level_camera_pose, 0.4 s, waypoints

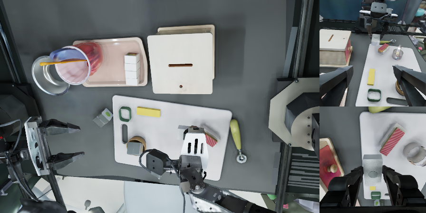R -42 604 -391, -19 98 0, -2 -1 -100, 36. L -325 500 -384, 96 28 3, 6 -8 -99, 61. Camera 714, -19 87 -45, 98 22 0
R489651152481598500498499400036 L419625154596528503506492401061

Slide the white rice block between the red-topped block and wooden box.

R499659155482598500498499400025
